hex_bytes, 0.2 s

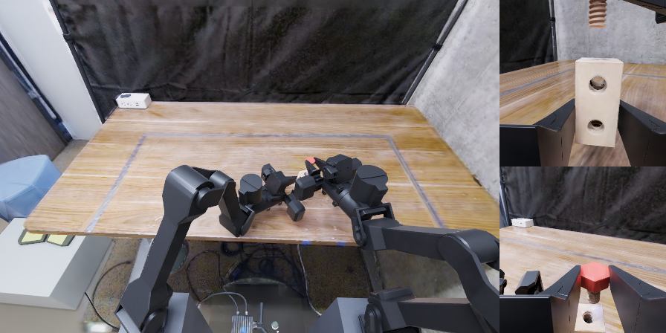R 168 453 455, -41 8 91, 91 0 41, 19. L 154 544 463, 88 -1 48, 48 6 -87, 26. Camera 626, 0 72 70, 100 0 0

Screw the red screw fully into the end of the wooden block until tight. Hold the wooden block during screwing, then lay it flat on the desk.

7F87F57F181083D82BFFF8018258187EE8407DBFFF
